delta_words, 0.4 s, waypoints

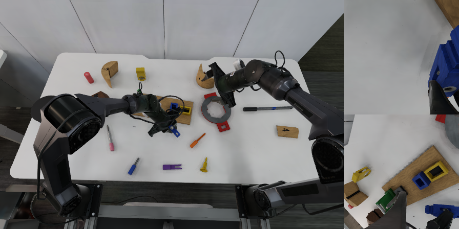R 157 550 380, -38 86 35, 48 50 -72, 80. L 13 703 279, 40 92 -4, 77 -31 56, 20. Camera 765, 2 90 44, 100 -2 0

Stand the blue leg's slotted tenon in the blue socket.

R right 0 tipaway 0 open 1 L right 22 up 18 away 40 tipaway 21 cw 7 tipright 2 close 20
